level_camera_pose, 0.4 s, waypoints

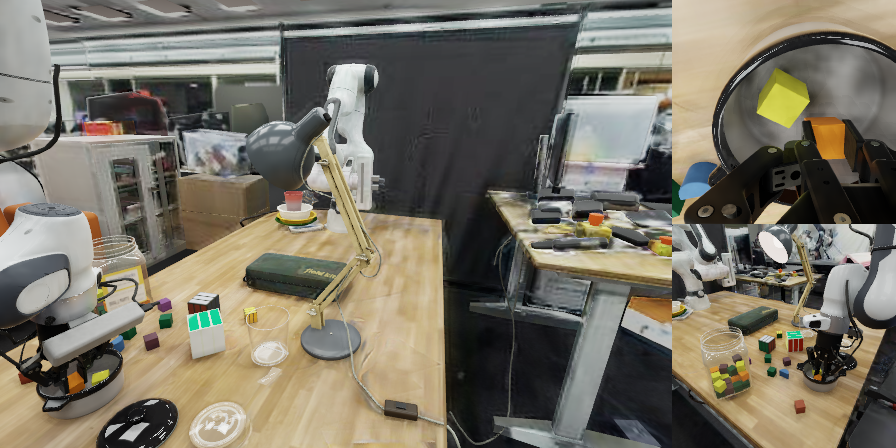R -470 462 485, -20 98 8, -48 -3 -88, 26. Camera 493, 0 30 95, 100 -2 0
R383615371480598508452497412026

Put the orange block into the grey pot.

R383615374480597511452501412000
